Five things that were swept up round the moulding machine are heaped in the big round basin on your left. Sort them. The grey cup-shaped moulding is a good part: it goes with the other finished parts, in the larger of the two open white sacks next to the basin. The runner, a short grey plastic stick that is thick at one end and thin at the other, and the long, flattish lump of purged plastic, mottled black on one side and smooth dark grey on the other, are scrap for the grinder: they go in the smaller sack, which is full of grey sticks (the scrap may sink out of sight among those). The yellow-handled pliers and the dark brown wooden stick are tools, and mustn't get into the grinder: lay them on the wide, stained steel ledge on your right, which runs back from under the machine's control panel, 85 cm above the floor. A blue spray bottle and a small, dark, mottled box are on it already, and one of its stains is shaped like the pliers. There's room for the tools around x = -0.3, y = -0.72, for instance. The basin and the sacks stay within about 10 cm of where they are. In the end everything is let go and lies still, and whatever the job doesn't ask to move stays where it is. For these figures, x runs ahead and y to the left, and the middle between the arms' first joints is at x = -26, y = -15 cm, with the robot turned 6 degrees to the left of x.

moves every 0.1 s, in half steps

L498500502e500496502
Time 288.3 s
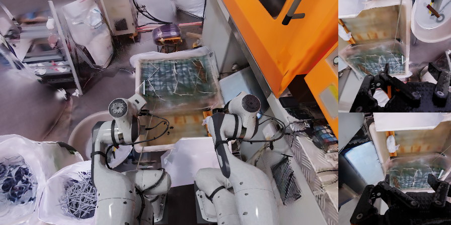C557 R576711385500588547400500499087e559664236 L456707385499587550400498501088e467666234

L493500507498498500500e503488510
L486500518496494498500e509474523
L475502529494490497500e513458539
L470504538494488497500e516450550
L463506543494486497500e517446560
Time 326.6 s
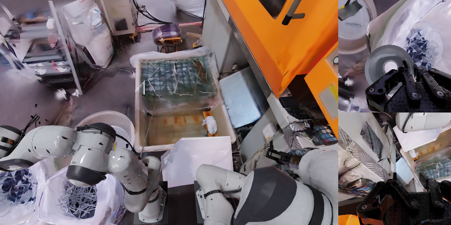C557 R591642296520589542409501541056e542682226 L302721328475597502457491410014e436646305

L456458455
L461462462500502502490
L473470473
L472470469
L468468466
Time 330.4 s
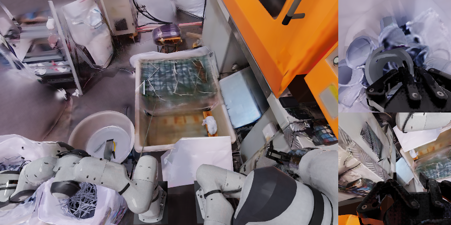C557 R591642296520589542409501541056e542682226 L259797300472596503456490411014e391701304

L498492500
L500492502
hold
hold
hold
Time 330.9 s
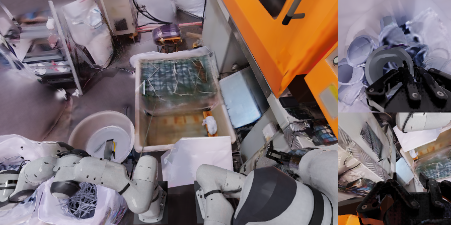C557 R591642296520589542409501541056e542682226 L259796301473596503456490411014e391701304

hold
hold
hold
L500500500500498500532
L500500500500498500532
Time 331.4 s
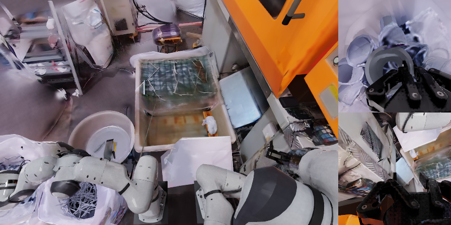C557 R591642296520589542409501541056e542682226 L259796301473596503456490411020e391701304

L500500500500500500531
L500502500500500500521
L500502500500500500511
hold
hold
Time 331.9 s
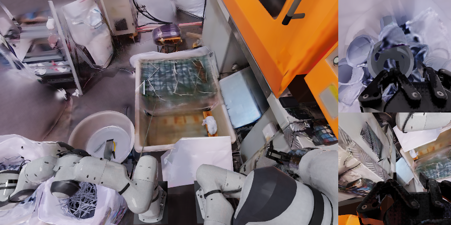C557 R591642296520589542409501541056e542682226 L259796301473596503456490411046e392700304

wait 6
L514456498
L526412497
L540382497
L542390497
L538406501
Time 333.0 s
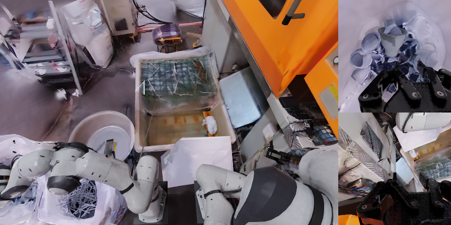C557 R591642296520589542409501541056e542682226 L264773300472596503456490410046e399682305

L541406505
L551404518499500494500
L556408528499500494500
L557420539497502492500
L562426547497502494500
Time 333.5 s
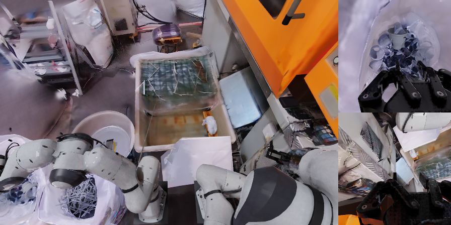C557 R591642296520589542409501541056e542682226 L277749308476597503455492411046e411665307

L565432555497500492500
L567436558497500492500
L567440558497502490500
L565438559499502492500
L565436557499502492500
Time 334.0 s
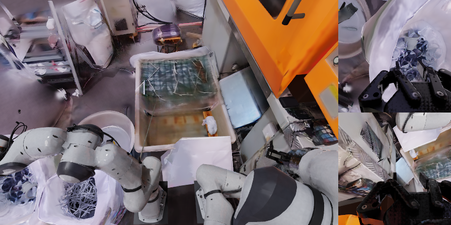C557 R591642296520589542409501541056e542682226 L293731324482598502453494412046e423654310

L565438559497502490500
L565440559497500490500
L564438561499500492500
L564436559499502492500
L565436557497502490500
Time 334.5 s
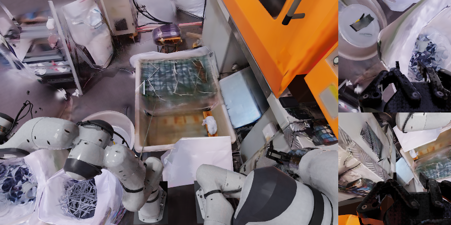C557 R591642296520589542409501541056e542682226 L309715340490599502451496413046e432649311

L538466532497500494500
L511492507
L497510490
hold
L502498504
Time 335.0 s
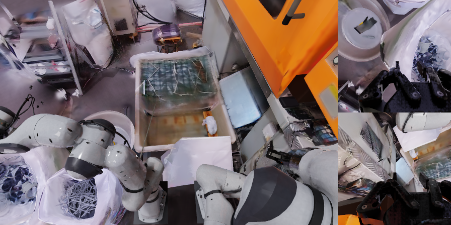C557 R591642296520589542409501541056e542682226 L312712343491600501451496413046e434648311

hold
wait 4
L501508508500504500500e498502502
L497530527502510498500e491506509
L495560555506518497500e482514518
L489592580508528497500e471524530
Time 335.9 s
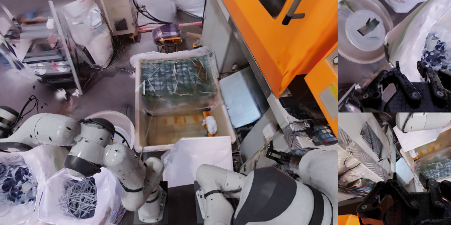C557 R591642296520589542409501541056e542682226 L312720351494600504442499419046e431650314

L496616599510534497500e466530538
L503636610511538495500e463538543
L512656615514540496500e460546549
L522672616514542496500e460552553
L536682613514542498500e465558557
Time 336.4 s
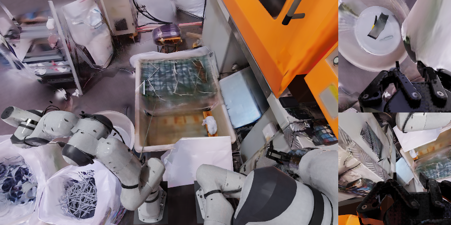C557 R591642296520589542409501541056e542682226 L317760380502599515416510446046e422661326

L549690605514542498500e465564559
L559696590514540498500e469570558
L569696572512536499500e475574557
L575690553510534501500e480574555
L583682534506530503500e486572550
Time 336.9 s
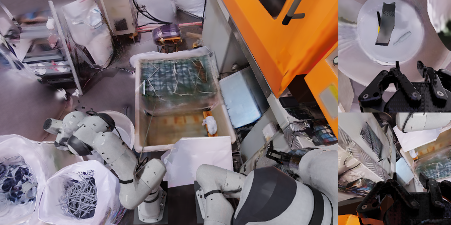C557 R591642296520589542409501541056e542682226 L335811399510597522403515480046e415680341

L585670518504526503500e491570545
L583654502502524504500e495566539
L575634489500522504500e498562534
L566612482498518504500e501552528
L556588481497514504500e503542522
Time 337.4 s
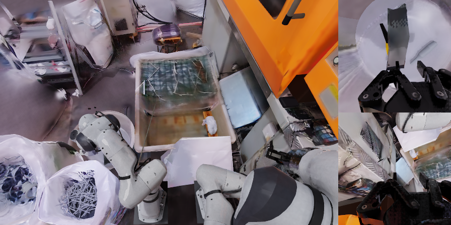C557 R591642296520589542409501541056e542682226 L354846398512597520401513499046e415695350

L542564485498510502500e502532514
L523534489e501518506
L506510497e498506500
hold
hold
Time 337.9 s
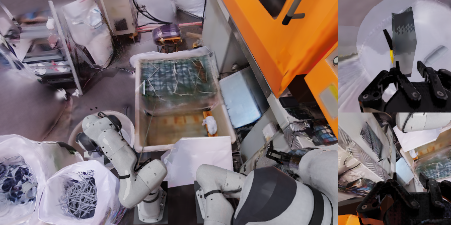C557 R591642296520589542409501541056e542682226 L360854395512598519401512503046e415699352

hold
hold
hold
hold
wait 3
L505530505500502504540
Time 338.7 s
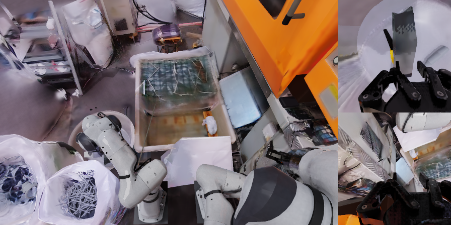C557 R591642296520589542409501541056e542682226 L360855395512598519401511504048e415700352

L507558511501504506540
L508574515501502508538
L501544512502500504528
L499526510502502502518
L501524508502502500509
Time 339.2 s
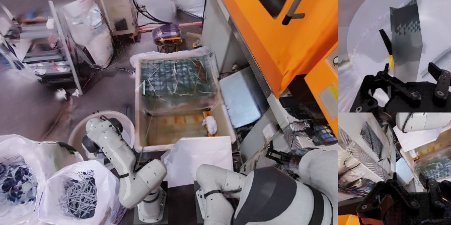C557 R591642296520589542409501541056e542682226 L362867398509598519400508505088e414710354

L503534506
L501530506
L499518506
L501514506
L500514504
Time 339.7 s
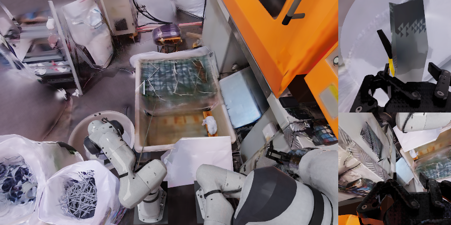C557 R591642296520589542409501541056e542682226 L363873399509598519400508506087e414717354

L498514504
L500514504
L502514504
L500508504
hold
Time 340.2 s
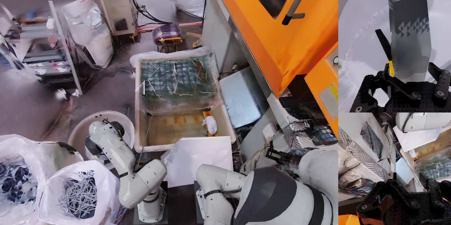C557 R591642296520589542409501541056e542682226 L363876400509598519400508506087e414720354

hold
hold
hold
L500500500500500500460
L500500500500500500460
L500500500500500500460
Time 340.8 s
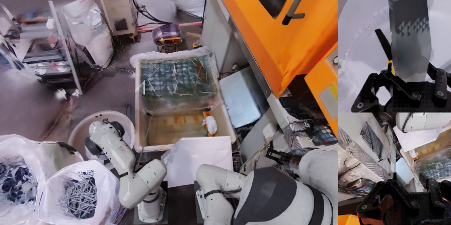C557 R591642296520589542409501541056e542682226 L363876400509598519400508506077e414719355

L500500500500500500460
L500500500500500500460
L500500500500500500460
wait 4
L502452498
L505406495
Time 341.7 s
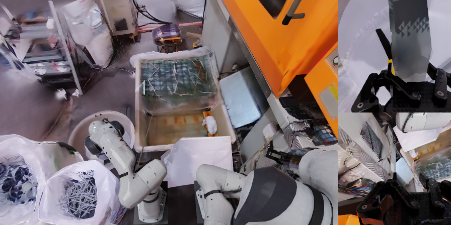C557 R591642296520589542409501541056e542682226 L363871400508598519400507505077e414715354

L507370491
L511374489
L508390483498496500490
L506390483498492500490
L502386480498492498490
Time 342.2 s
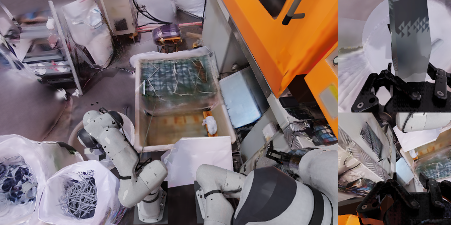C557 R591642296520589542409501541056e542682226 L363840397507598520400507501077e421687351

L499386476496490498490
L492390471496486498490
L494390470496484500490
L494392468496484498490
L492390467494484499490
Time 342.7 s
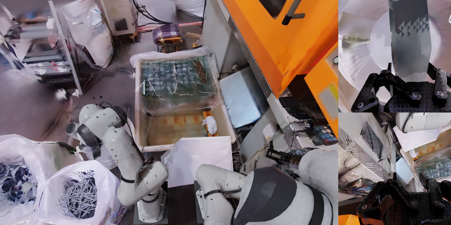C557 R591642296520589542409501541056e542682226 L360812390506598518401508487077e431666343

L490390469494484499490
L490390469494482501490
L492392467496482498490
L492392467496484498490
L490392467494484499490
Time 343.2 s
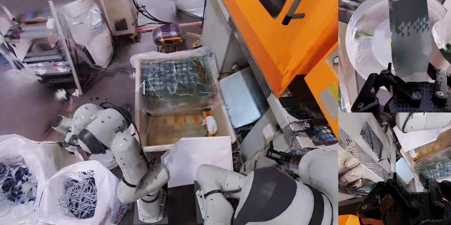C557 R591642296520589542409501541056e542682226 L357783383504599516405508470077e442651331

L490392469494482501490
L492392471494482501490
L490392467494484499490
L490392465494484499490
L488390467496482500490
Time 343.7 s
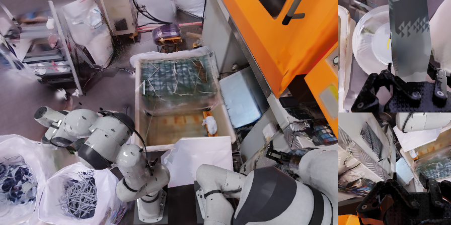C557 R591642296520589542409501541056e542682226 L354755375502599512411508454077e449643315

L493396461496482500490
L494398450494480499490
L498410432492480499490
L503418421494480501490
L509446422496482500490
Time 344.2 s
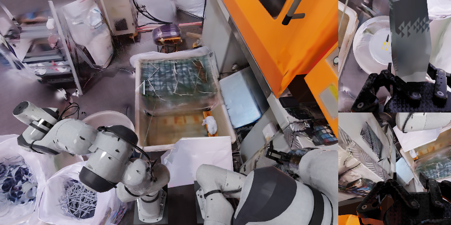C557 R591642296520589542409501541056e542682226 L353731360501600509422506438077e455639298

L511466428496486500490
L512480436494486501490
L507484459496492502490
L508486453498494502490
L511494442498490500490
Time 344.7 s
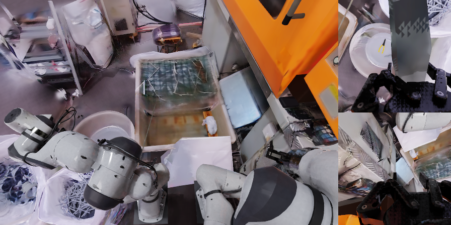C557 R591642296520589542409501541056e542682226 L355726347501600507428505431077e460639287

L515494426496488500490
L512490452498494502490
L513494456496494502490
L512500446496490500490
L515496424496488500490
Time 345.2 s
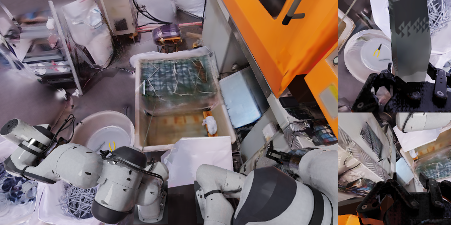C557 R591642296520589542409501541056e542682226 L359726330501600504436504424077e467640279

L512492448500494502490
L513496454498494502490
L512500446496492502490
L513496424496488502490
L512492450498492502490
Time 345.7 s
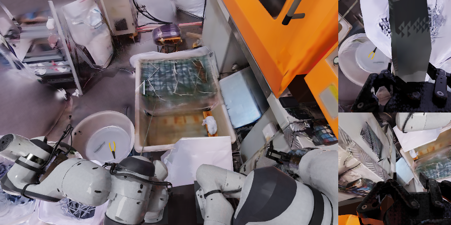C557 R591642296520589542409501541056e542682226 L363725315500600504442503418077e474641271

L511496454496494500490
L512498448494492501490
L513494428496490500490
L512492450498494502490
L508496463498496502490
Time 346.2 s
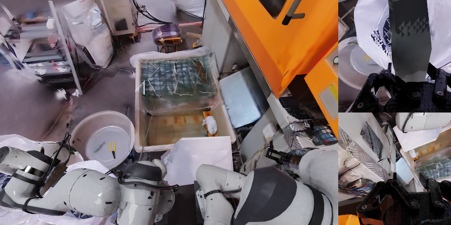C557 R591642296520589542409501541056e542682226 L366724302501600502448502414077e480643268

L506500467496494502490
L507498461498494502490
L508496469
L504496479498498500490
L502498482
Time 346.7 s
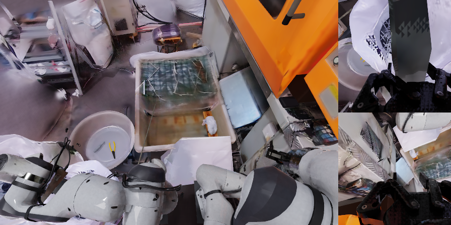C557 R591642296520589542409501541056e542682226 L367725295501600502452502412077e484644267

L502496484
L502496482498498502490
L502496482
L502498482498498500490
L501498490
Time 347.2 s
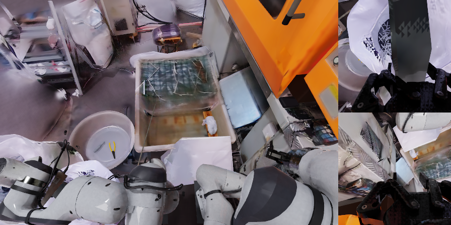C557 R591642296520589542409501541056e542682226 L368725292501600501454502411077e485644266

L499496494
L498496496
L498496496
L498496496
L498498496
L500498498
hold
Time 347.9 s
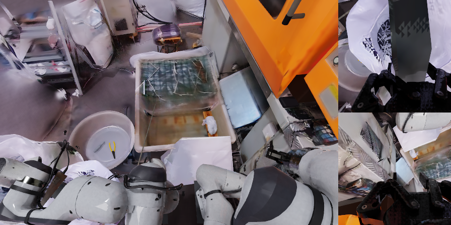C557 R591642296520589542409501541056e542682226 L368724291501600501454501411077e485644267

hold
hold
hold
L500530500
L500560500
L500580502
